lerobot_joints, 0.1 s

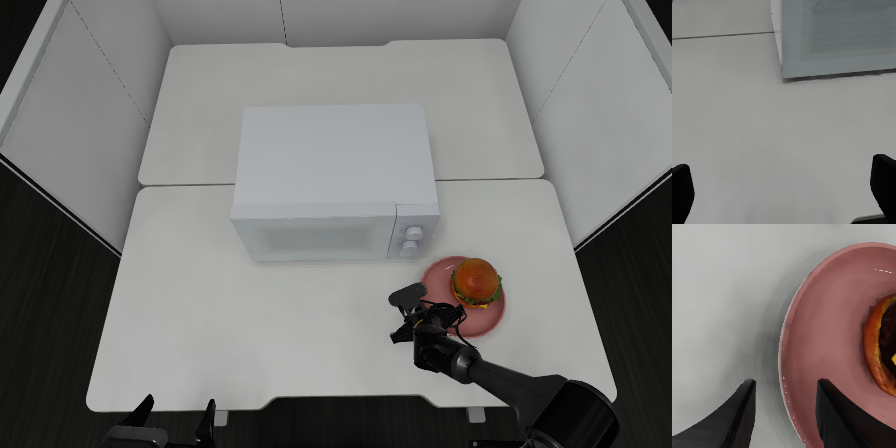R joints 42 98 -43 -54 37 64, 302 -177 68, 47 -18 -86, 28 -90 33, 34. L joints 2 -6 -27 -7 60 7, 110 288 261, 87 -9 -48, -9 -100 1, 100. Camera 58 17 995, 46 1 -89, -2 -100 -2
{"right_j1.pos": 42.4, "right_j2.pos": 97.6, "right_j3.pos": -43.3, "right_j4.pos": -54.3, "right_j5.pos": 37.0, "right_j6.pos": 64.0, "right_grip.pos": 34, "left_j1.pos": 2.0, "left_j2.pos": -6.4, "left_j3.pos": -27.2, "left_j4.pos": -7.1, "left_j5.pos": 60.4, "left_j6.pos": 7.0, "left_grip.pos": 100}

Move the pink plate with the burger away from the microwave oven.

{"right_j1.pos": 40.1, "right_j2.pos": 101.9, "right_j3.pos": -43.5, "right_j4.pos": -59.7, "right_j5.pos": 33.9, "right_j6.pos": 68.6, "right_grip.pos": 34, "left_j1.pos": 2.0, "left_j2.pos": -6.4, "left_j3.pos": -27.2, "left_j4.pos": -7.1, "left_j5.pos": 60.4, "left_j6.pos": 7.0, "left_grip.pos": 100}
